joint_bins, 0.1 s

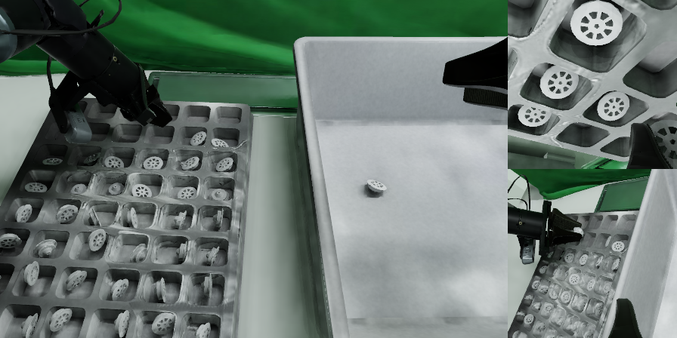R joints -6 87 -64 70 56 -47, 385 -168 240, 50 72 -48, 34 -67 -66, 47. L joints -5 130 -110 -28 57 -113, 520 178 73, 27 -42 -87, 86 52 1, 26. Camera 29 33 509, 66 1 -75, 2 -100 1

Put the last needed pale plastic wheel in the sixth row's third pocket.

128 128 128 128 128 128 123 128 128 128 128 128 128 11
